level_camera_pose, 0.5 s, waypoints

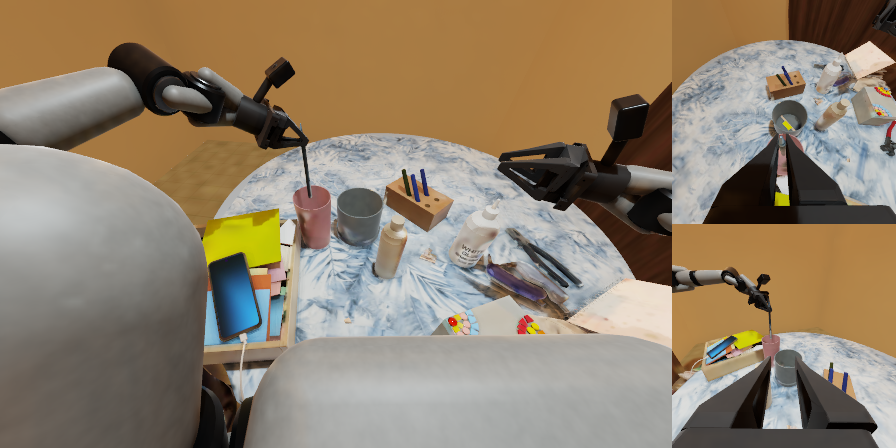R 282 205 334, -87 0 49, 49 0 87, 29. L -75 218 458, 76 57 31, 39 -1 -92, 8. Base. Camera 540, -1 72 69, 100 2 0
R571551334413500549549500587029 L481555364576557531539499408008 B500500500

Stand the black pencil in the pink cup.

R570551334413500549549500587030 L481581363576558530538498407001
